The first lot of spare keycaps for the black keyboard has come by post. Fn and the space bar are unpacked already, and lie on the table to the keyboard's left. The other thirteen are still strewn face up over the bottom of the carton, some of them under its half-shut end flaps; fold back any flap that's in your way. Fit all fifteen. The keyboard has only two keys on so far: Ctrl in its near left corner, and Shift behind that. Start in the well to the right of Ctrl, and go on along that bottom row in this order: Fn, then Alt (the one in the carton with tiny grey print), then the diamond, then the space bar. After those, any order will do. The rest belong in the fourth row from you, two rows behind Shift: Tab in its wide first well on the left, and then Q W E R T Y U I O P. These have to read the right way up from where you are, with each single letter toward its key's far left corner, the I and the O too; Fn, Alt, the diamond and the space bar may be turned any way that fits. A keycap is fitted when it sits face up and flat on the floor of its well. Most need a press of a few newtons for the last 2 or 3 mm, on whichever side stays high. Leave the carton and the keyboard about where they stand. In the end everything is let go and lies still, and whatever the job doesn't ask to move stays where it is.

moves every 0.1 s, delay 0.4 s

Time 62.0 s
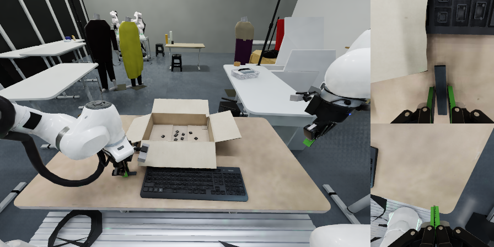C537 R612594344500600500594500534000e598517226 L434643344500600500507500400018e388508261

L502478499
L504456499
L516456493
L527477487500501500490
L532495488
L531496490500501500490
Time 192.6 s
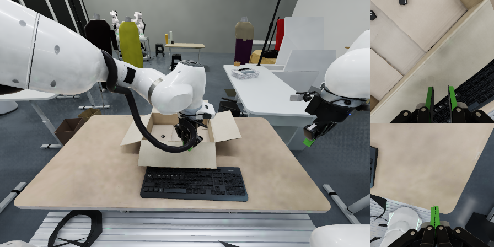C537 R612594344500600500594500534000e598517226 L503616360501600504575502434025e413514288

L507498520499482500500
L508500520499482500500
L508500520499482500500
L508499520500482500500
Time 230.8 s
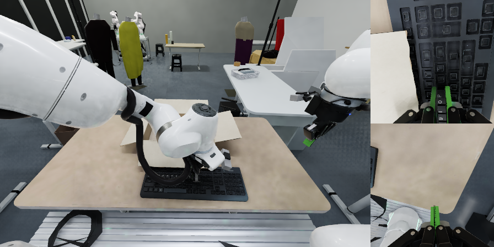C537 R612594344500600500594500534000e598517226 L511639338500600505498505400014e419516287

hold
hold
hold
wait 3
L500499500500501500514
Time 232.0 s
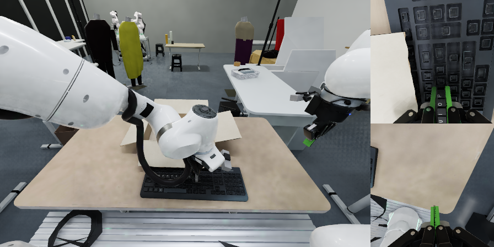C537 R612594344500600500594500534000e598517226 L511640338500600505497505400018e420516287

hold
hold
hold
hold
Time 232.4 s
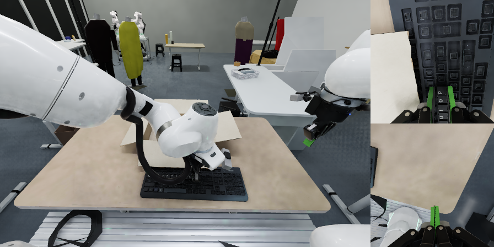C537 R612594344500600500594500534000e598517226 L511638338500600506498506400022e419516287

hold
L500499500500500500478
L500500500500500500478
L500503500500500500481
L500505501500500500492
L500507501
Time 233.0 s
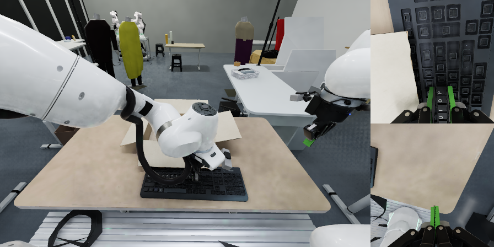C537 R612594344500600500594500534000e598517226 L511638338500600505497505400020e419516287

L501507501
L500504501
L500503501
L500503501
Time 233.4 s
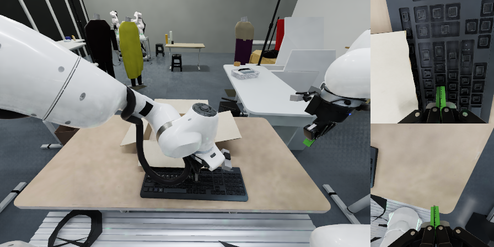C537 R612594344500600500594500534000e598517226 L511639338500600505497505400000e419516287

L500503501
L500503501
L500503501
L500503501
L500503501
L496481500500500500540
L492459499500500500540
L479447495500500500540
L470453491500500501540
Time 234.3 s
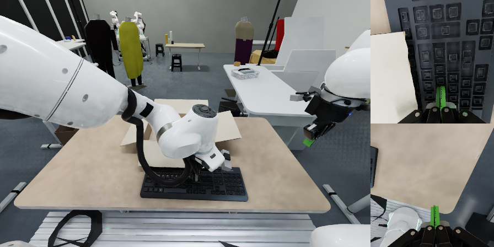C537 R612594344500600500594500534000e598517226 L511640338500600505497505400000e419516287

L463468489500500500538
L461470489500500500528
L458468489500501500518
L458468489499501500508
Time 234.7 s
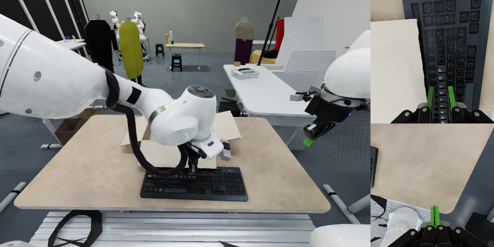C537 R612594344500600500594500534000e598517226 L506624337500600506498506400027e411512280

L460468489
L460469489
L477482493
L493495497
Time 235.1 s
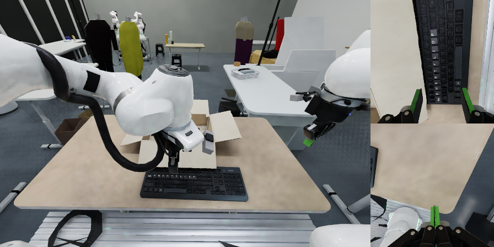C537 R612594344500600500594500534000e598517226 L489610333500600506497506400061e395508266

L503505501
L503502501
L501498500
hold
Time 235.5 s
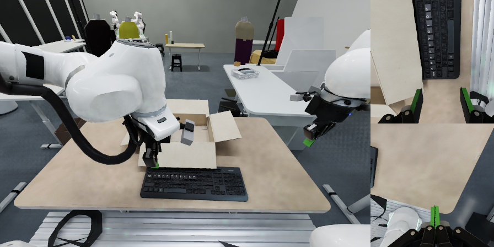C537 R612594344500600500594500534000e598517226 L476600330500600506497506400060e383509255

hold
hold
hold
hold
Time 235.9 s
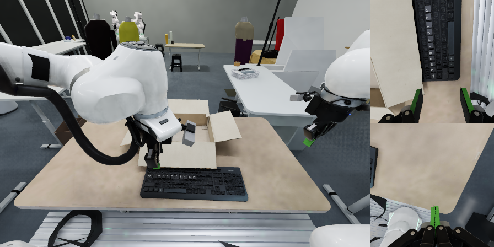C537 R612594344500600500594500534000e598517226 L477601330500600505497505400060e384509256

hold
hold
hold
hold
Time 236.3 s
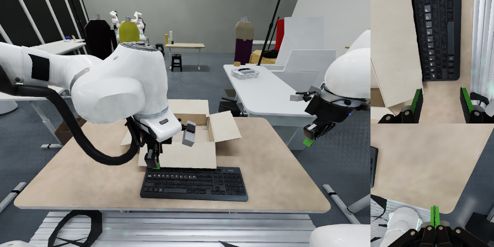C537 R612594344500600500594500534000e598517226 L477601330500600505497505400060e384509256

hold
hold
hold
hold
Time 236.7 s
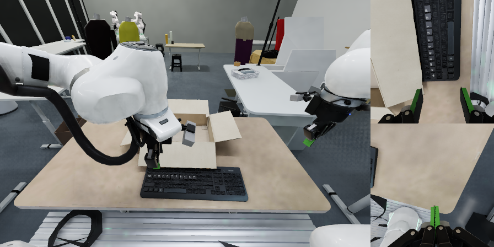C537 R612594344500600500594500534000e598517226 L477601330500600505497505400060e384509256

done
